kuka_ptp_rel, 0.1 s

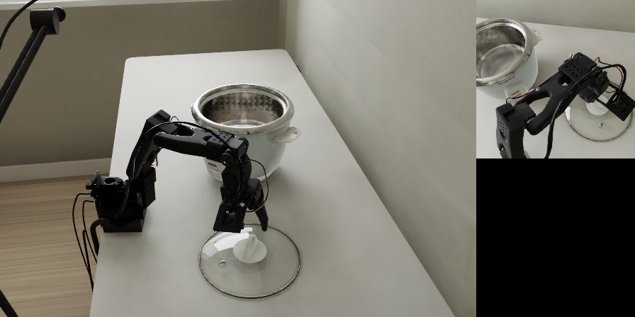R joints 26 24 -23 78 9, 241 -121 80, 12 -10 -99, -95 28 -14, 35. Camera 206 -766 661, 2 83 -56, 100 -2 0

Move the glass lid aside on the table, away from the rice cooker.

PTP_REL {A1 0.38, A2 2.19, A3 -3.33, A4 1.50, A5 0.20}
GRIP(34.7)
